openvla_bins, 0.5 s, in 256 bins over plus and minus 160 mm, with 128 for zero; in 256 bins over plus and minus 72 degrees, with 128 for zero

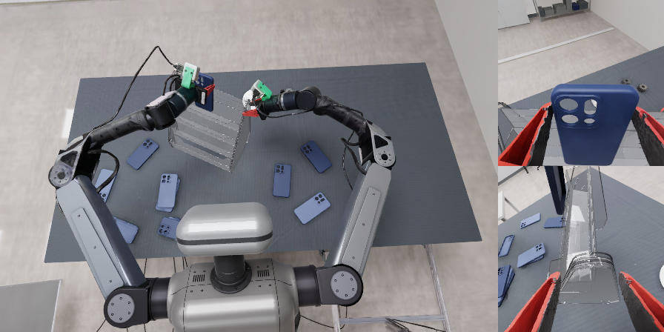R -4 -207 970, -81 1 58, 40 -72 57, 51. L -156 -278 890, 38 -61 70, 91 40 -14, 71. Camera 1141, -1 -32 -95

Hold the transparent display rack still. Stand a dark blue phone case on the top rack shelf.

128 128 128 128 128 128 97 129 128 134 128 128 128 149
